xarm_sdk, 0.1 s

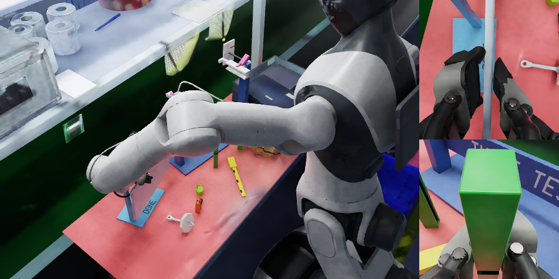R 382 15 102, 81 57 -17, 58 -81 5, 11. L 387 441 207, 30 -59 -75, -92 -38 -6, 7. Camera -311 890 1140, 49 -52 -69, -73 -69 0
right.set_servo_cartesian([382.1, 14.5, 102.1, 163.5, -79.6, 51.9])
right.set_gripper_position(78)
left.set_servo_cartesian([386.6, 441.4, 207.4, -175.3, -41.2, -70.4])
left.set_gripper_position(49)

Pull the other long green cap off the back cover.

right.set_servo_cartesian([384.3, 16.6, 99.2, 168.5, -79.7, 46.9])
right.set_gripper_position(0)
left.set_servo_cartesian([386.6, 440.8, 208.0, -175.3, -41.3, -70.3])
left.set_gripper_position(0)
